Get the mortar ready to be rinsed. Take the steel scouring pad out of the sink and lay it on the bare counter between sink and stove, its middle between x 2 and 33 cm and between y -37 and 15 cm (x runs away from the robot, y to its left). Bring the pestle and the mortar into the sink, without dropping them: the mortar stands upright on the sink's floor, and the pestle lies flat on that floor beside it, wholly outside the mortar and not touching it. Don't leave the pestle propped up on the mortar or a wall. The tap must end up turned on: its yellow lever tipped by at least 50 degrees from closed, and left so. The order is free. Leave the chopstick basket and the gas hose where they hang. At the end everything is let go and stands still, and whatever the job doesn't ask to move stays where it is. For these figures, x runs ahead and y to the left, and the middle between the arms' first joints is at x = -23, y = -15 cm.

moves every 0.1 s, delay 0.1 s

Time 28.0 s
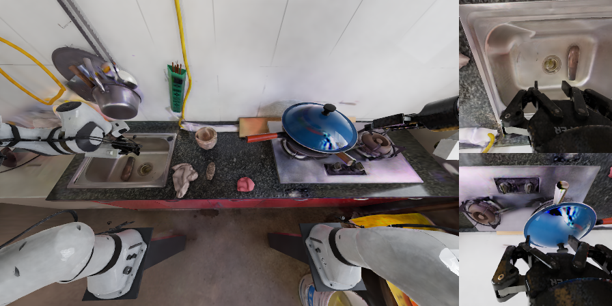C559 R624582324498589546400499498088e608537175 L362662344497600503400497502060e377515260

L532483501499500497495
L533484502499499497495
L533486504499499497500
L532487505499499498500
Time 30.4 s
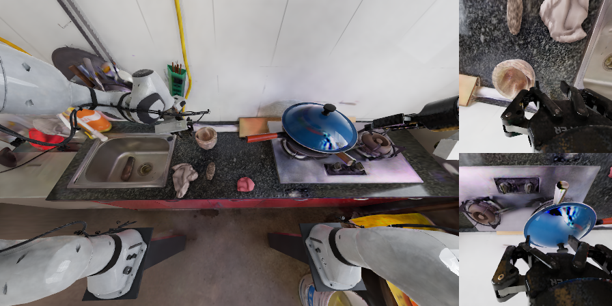C559 R624582324498589546400499498088e608537175 L441646364512599503402513484055e391519269

L514502503
L509501503
L509500502
L509500502500499500500
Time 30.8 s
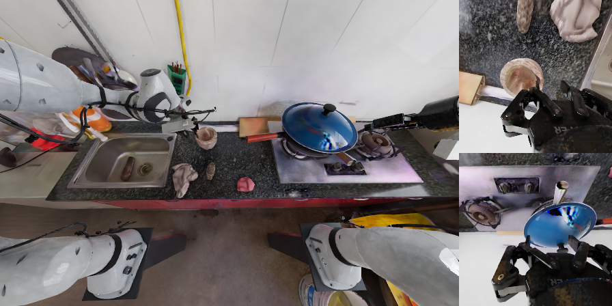C559 R624582324498589546400499498088e608537175 L447646365513599503402514483055e392521272

L506501502
L506501502
L508501502
L506501502
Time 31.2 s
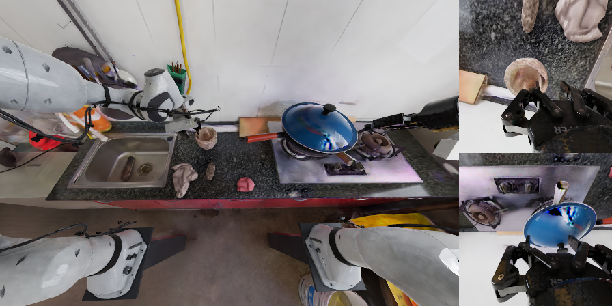C559 R624582324498589546400499498088e608537175 L450646366514599503403514482055e393521273

L503501500
hold
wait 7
L502513501500499500495
L503523502500499500495
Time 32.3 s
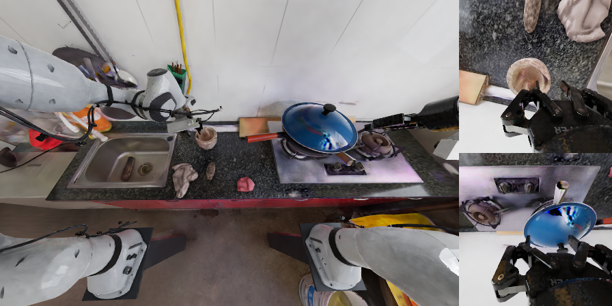C559 R624582324498589546400499498088e608537175 L451647366513599503403513481054e393522274

L503522503
L502515503
L502510503
L503514501
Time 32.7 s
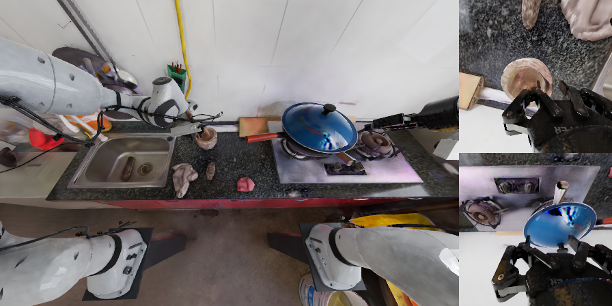C559 R624582324498589546400499498088e608537175 L452654367513599503403513481050e394525279

L503514502
L501509502
L502506502
L502505501
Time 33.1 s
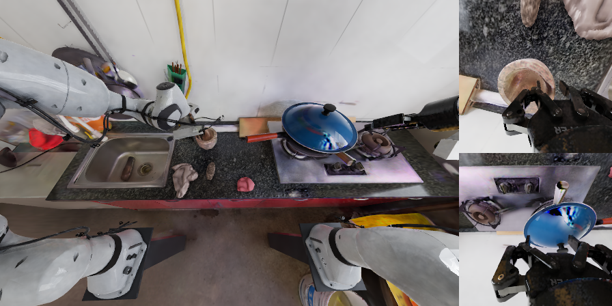C559 R624582324498589546400499498088e608537175 L452659367513599503403513481050e395527281

L501506502
L501506502
L502508502
L502506501
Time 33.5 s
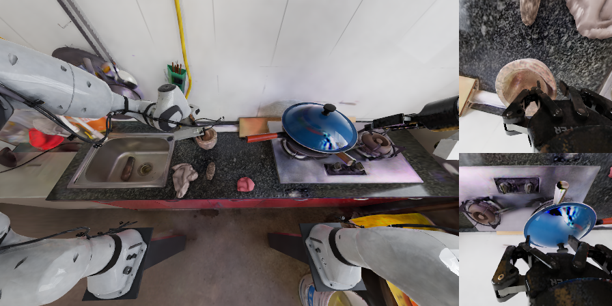C559 R624582324498589546400499498088e608537175 L453661367513599503403513481050e395528283

L501502501500499500460
L500499501500499500460
L500500500500500500460
L500500500500500500463
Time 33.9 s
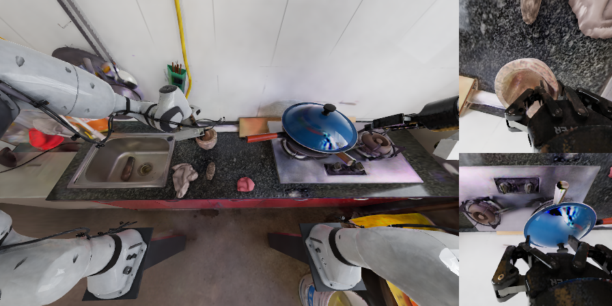C559 R624582324498589546400499498088e608537175 L453662368513599503403513480032e395529283

L500500500500500500473
L498501499500500500481
L498501499500500500481
L498501499500500500481
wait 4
L498491499
L498481499
L489470497500501500490
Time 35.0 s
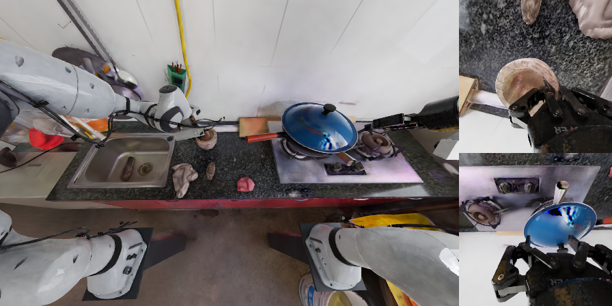C559 R624582324498589546400499498088e608537175 L453661367513599502403513480018e395528282

L485463497501502499490
L477469495502502498490
L473481492501502499490
L472490491501503499490
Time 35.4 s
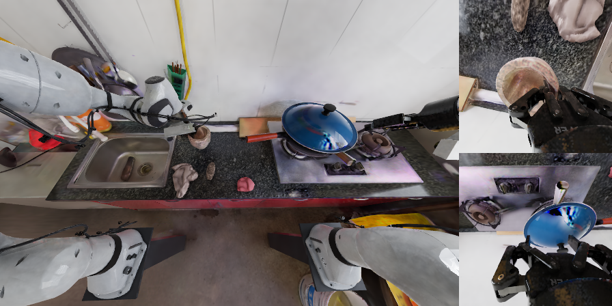C559 R624582324498589546400499498088e608537175 L443653364512599501402512483018e392522274

L474489493502503498490
L474487494502502498490
L472488492502502499490
L472491492502503499490
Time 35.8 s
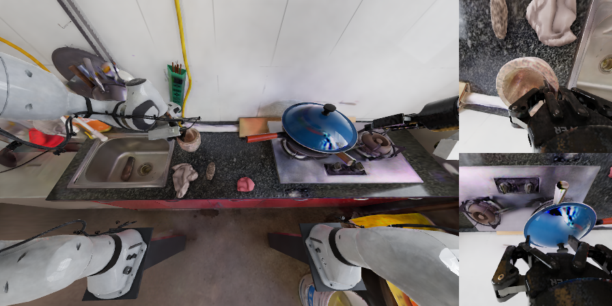C559 R624582324498589546400499498088e608537175 L429652359512599500402512487018e389518268

L472492493502503499490
L472492494
L471492494502502499490
L472492493502503499490
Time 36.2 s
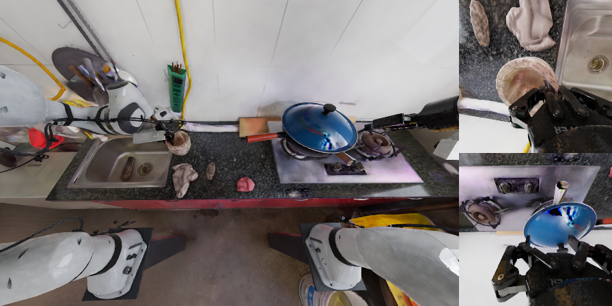C559 R624582324498589546400499498088e608537175 L415652354512599500401512490018e387516262

L471493492502503499490
L471492493
L471492494502502500490
L471492494501503500490
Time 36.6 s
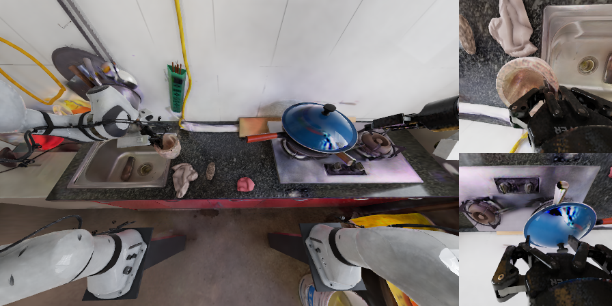C559 R624582324498589546400499498088e608537175 L401653348512599500401512494018e386514257

L471493494501503500490
L470495494
L470496495502502499490
L471500496502503498490
